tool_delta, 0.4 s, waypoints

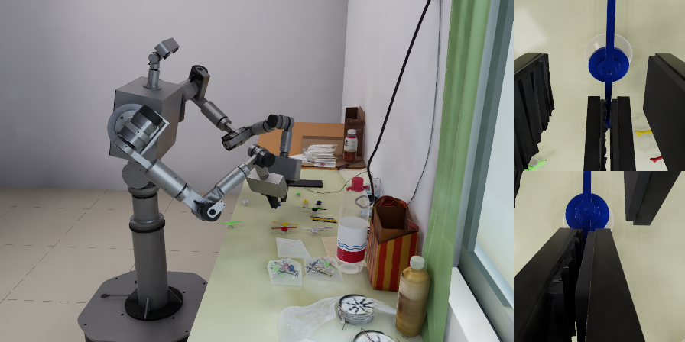R 69 783 1775, 26 87 43, 85 0 -52, 3. L 83 769 1807, -14 97 -22, 85 0 -53, 43. Camera 843, 0 34 94, 100 0 0

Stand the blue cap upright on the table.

R500500501500500499497 L501499500500500500499
